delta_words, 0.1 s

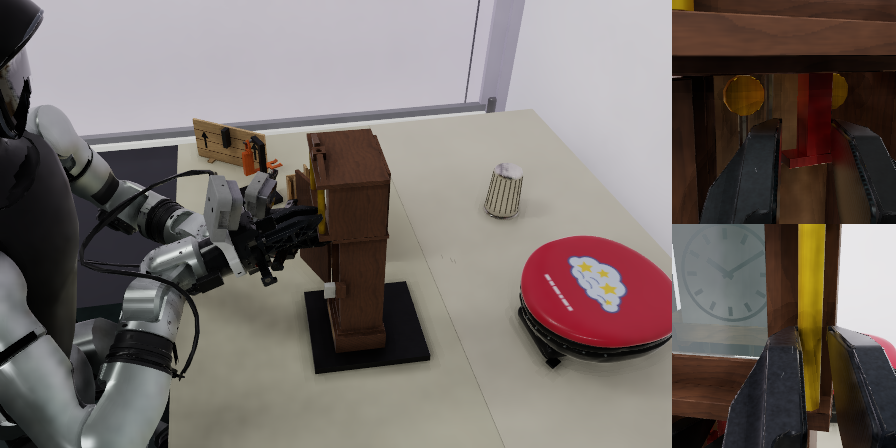R -32 426 545, 92 -24 32, 33 0 -94, 10. L -6 489 602, 92 -32 -24, -25 0 -97, 16. Camera 679, 0 63 78, 100 1 0

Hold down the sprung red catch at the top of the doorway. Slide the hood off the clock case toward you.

R right 6 up 1 away 1 tipaway 0 open 1 L down 4 near 1 tipleft 1 close 1
